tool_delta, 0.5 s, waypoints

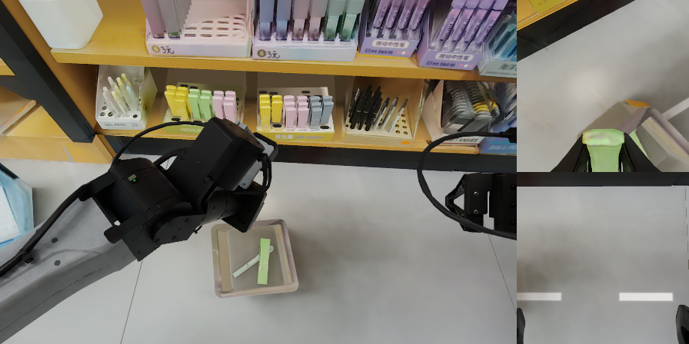R 312 369 181, 2 87 49, 100 1 -4, 98. L -19 453 241, 32 80 51, 84 1 -54, 21. Camera 678, 0 85 53, 100 0 0

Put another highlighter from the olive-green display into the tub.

R500500500500500500501 L462552506492472511490
